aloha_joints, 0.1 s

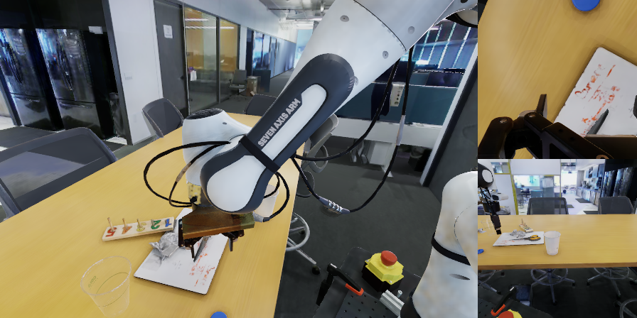R joints 16 2 6 -143 -3 143 59, 432 172 96, -2 -2 -100, 57 82 -3, 87. Camera 115 451 547, 59 -68 -42, -74 -67 3
[0.279, 0.039, 0.105, -2.488, -0.048, 2.504, 1.029, 1.00]

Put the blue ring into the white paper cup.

[0.309, -0.011, 0.139, -2.578, -0.030, 2.570, 0.960, 1.00]
